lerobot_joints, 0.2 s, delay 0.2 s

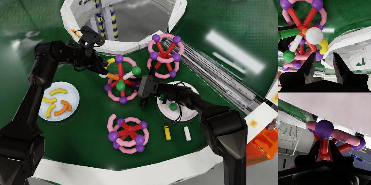R joints 14 132 -76 -67 -49 18, 485 -6 49, 46 83 -33, -87 34 -36, 17. L joints -16 123 -121 -21 63 35, 515 90 175, 43 -42 -80, 70 72 0, 33. Camera 52 -24 838, 44 -2 -90, -6 -100 -1
{"right_j1.pos": 14.2, "right_j2.pos": 131.8, "right_j3.pos": -75.6, "right_j4.pos": -67.2, "right_j5.pos": -49.1, "right_j6.pos": 17.8, "right_grip.pos": 20, "left_j1.pos": -16.3, "left_j2.pos": 122.9, "left_j3.pos": -120.8, "left_j4.pos": -20.9, "left_j5.pos": 62.9, "left_j6.pos": 35.5, "left_grip.pos": 38}

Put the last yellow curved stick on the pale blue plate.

{"right_j1.pos": 14.6, "right_j2.pos": 131.8, "right_j3.pos": -75.2, "right_j4.pos": -66.4, "right_j5.pos": -49.2, "right_j6.pos": 17.0, "right_grip.pos": 0, "left_j1.pos": -17.5, "left_j2.pos": 127.1, "left_j3.pos": -122.3, "left_j4.pos": -20.8, "left_j5.pos": 60.3, "left_j6.pos": 35.2, "left_grip.pos": 39}
